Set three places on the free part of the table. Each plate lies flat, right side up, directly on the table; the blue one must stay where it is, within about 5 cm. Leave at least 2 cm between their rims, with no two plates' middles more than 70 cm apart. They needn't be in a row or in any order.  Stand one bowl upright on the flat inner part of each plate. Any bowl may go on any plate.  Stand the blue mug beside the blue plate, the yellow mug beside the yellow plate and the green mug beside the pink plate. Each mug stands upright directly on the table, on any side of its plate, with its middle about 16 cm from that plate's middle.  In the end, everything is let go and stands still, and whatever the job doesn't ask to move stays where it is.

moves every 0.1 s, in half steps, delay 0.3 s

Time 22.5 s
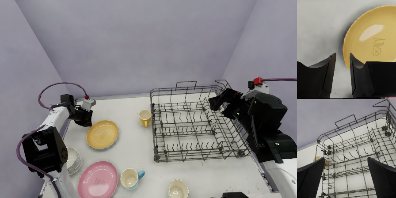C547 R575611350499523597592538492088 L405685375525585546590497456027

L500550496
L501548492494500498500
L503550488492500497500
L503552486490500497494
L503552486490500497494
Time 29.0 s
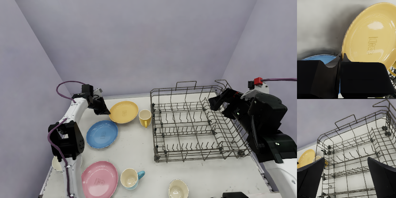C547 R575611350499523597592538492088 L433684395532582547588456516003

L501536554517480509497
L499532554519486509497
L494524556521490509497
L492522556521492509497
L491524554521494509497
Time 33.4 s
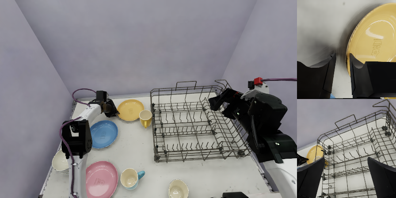C547 R575611350499523597592538492088 L441699404517580557585459532027

hold
L496478496
L492456494
L483424487
L477392479
L459364449502498502500
L461368457506498502500
L448344439510496505500
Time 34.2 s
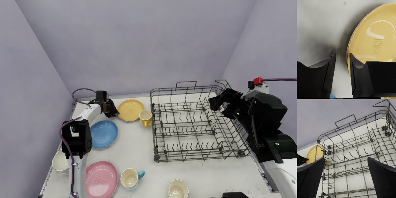C547 R575611350499523597592538492088 L441699403516581556586460533027

L460362459514498503500
L465380446512500503500
L470392440512500503500
L469398426510500503500
L473400444512500501500
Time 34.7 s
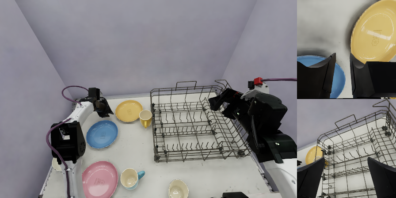C547 R575611350499523597592538492088 L433687395512583554586464537028

L469390448516500503500
L467394444516498503500
L465400426514498505500
L472408442514500503500
L470404442514500503500
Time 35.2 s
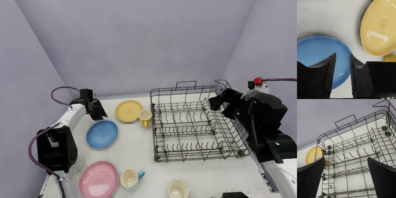C547 R575611350499523597592538492088 L427680383508584553586467539028

L468408440514500505500
L465414422510498505500
L472420434510500503500
L472414436512500503500
L474416434512500505500
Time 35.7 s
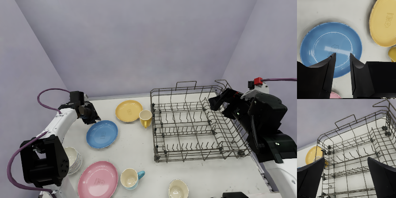C547 R575611350499523597592538492088 L420673372503584554586470541028

L471418418510500505500
L478424430510500503500
L478418432512500503500
L478420430510502503500
L477420418508502504500
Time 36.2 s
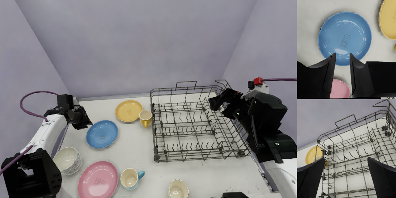C547 R575611350499523597592538492088 L414667362499584554586473544028

L484428431508502503500
L479416415508502504500
L472408398506500504500
L469410390506500504500
L473408392508500504500
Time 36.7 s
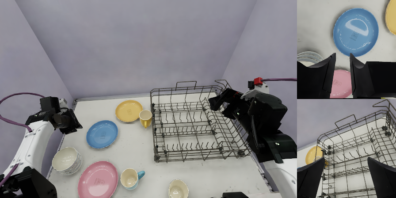C547 R575611350499523597592538492088 L406657350492583556585477546028

L482410405510504505500
L498426434510508503500
L492436435512508503500
L488442433514506505500
L488446439516506505500
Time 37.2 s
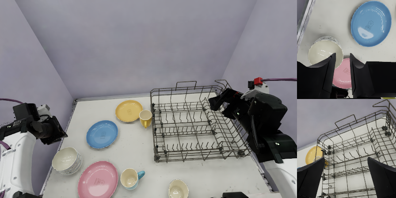C547 R575611350499523597592538492088 L396648332485584552583482552028

L489474445516504507500
L497510458514506505500
L500526470512506503500
L493534486516506505500
L486530501521506511500
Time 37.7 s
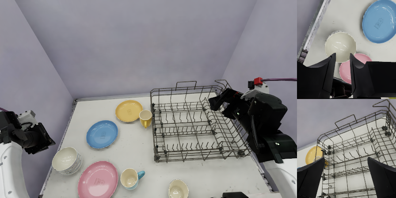C547 R575611350499523597592538492088 L389646320481583552583485555028

L486532507523504511500
L487514511523504511500
L483500515525504514500
L481492513525504514500
L483490509523504513500
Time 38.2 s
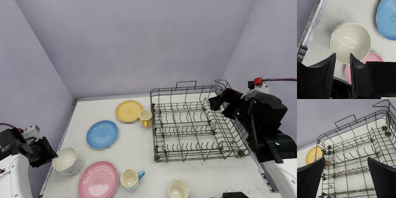C547 R575611350499523597592538492088 L388662313481586548581487557028

L485488509523504511500
L489482511521504509500
L493478514521506509500
L493470510521506509500
L496468508519506509500
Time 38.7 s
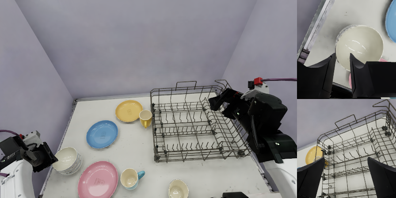C547 R575611350499523597592538492088 L384669312477584549581488558028

L494464504520504507500
L494464502520506507500
L498466504518506505500
L503468508518508505500
L507466514518508505500
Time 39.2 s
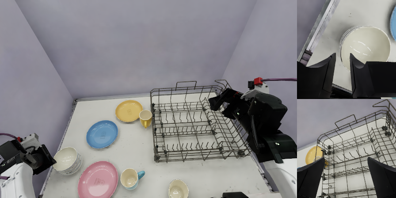C547 R575611350499523597592538492088 L382670310474583550580489559028

L509466515518508505500
L509466515518506505500
L509464515518506505500
L507468514516506505500
L503480510510504501500
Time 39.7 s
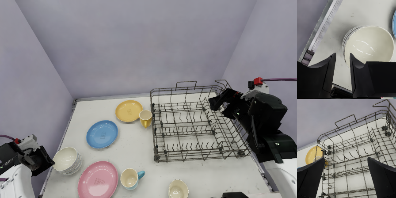C547 R575611350499523597592538492088 L381670309474582551580489559028

L502492506
hold
hold
hold
hold
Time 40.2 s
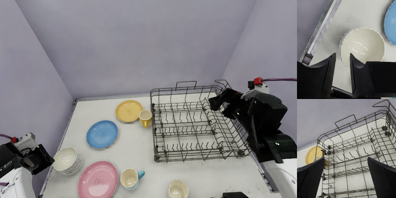C547 R575611350499523597592538492088 L382666311473577558582487556028

hold
hold
L498496500
L498494500
L498494500
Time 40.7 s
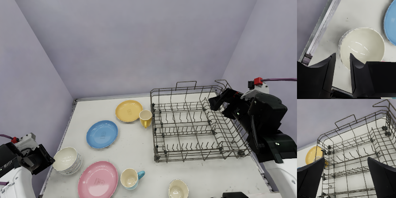C547 R575611350499523597592538492088 L382667311474578557582486555028

L498508498
L498524496
L500542496
L500560496
L502564494
L500556496
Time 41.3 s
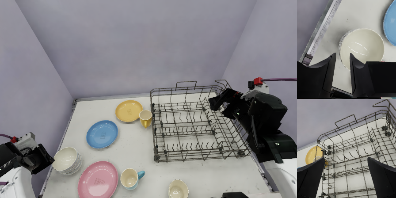C547 R575611350499523597592538492088 L382666311474577558582486555028

L498536498
L496526500
L498522496500500502494
L500522496500500502494
L502524494498500500473
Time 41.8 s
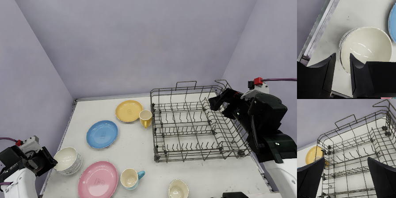C547 R575611350499523597592538492088 L382673311474578557582486555028

L504526492498500500477
L504520492498500498486
L504514494
L506514494
L506512494
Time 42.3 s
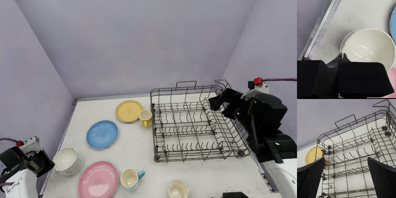C547 R575611350499523597592538492088 L381674311473577558582487555002

L506494494
L506476494
L506452492
L506428494
L502418496
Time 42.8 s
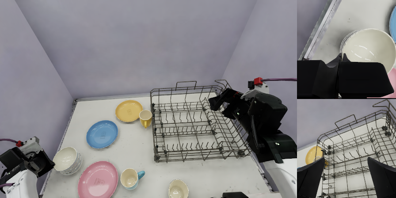C547 R575611350499523597592538492088 L381674311473576559582486555002

L498416504
L498436506
L498452506
L496458508506500504498
L493456512508498506498
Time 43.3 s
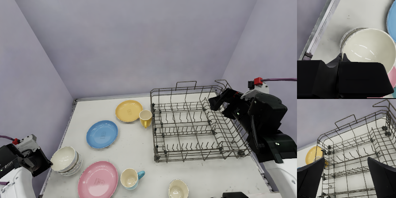C547 R575611350499523597592538492088 L382669310475579556582487556002

L491454513508498506498
L489454515510498507498
L489456515510500507498
L493466514508500506498
L499480508506500502498
